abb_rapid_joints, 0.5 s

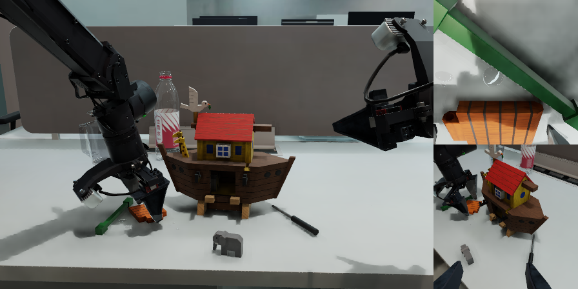R joints 14 34 26 -11 -26 -10, 244 -169 206, 71 63 -32, 66 -75 -1, 49. L joints -19 120 86 -42 8 -143, 413 132 20, 15 -21 -96, 83 56 1, 84. Camera -223 -18 306, 96 4 -26, 4 -100 0
T_ROB_R: MoveAbsJ [13.6,33.6,25.6,-11.4,-26.4,-10.2], vmax, fine, tool0;
T_ROB_R: g_MoveTo 49.1;
T_ROB_L: MoveAbsJ [-19.3,119.6,86.0,-41.9,8.0,-143.5], vmax, fine, tool0;
T_ROB_L: g_MoveTo 84.4;

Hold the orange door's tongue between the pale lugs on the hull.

T_ROB_R: g_MoveTo 50.1;
T_ROB_L: MoveAbsJ [-19.3,120.1,86.3,-41.9,8.0,-143.5], vmax, fine, tool0;
T_ROB_L: g_MoveTo 27.7;
